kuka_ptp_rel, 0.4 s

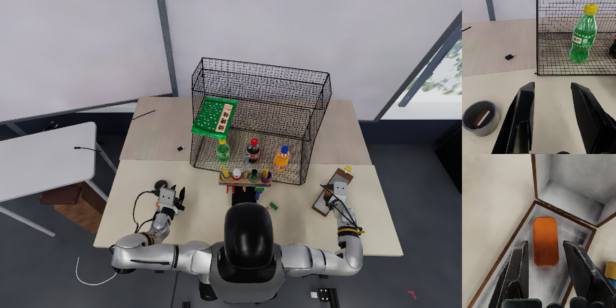R joints -3 -68 -2 11 67 38 4, 300 -374 25, 69 -9 -72, -15 -99 -2, 31. L joints -37 117 -89 -36 -82 -47 10, 270 240 160, 95 -20 -24, -21 -98 -1, 30. Camera -150 38 1027, 55 1 -83, 0 -100 -1

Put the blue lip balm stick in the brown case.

R: PTP_REL {A1 12.02, A2 -3.65, A3 -12.48, A4 -7.64, A5 7.03, A6 3.31, A7 -3.40}
R: GRIP(30.8)
L: GRIP(30.5)
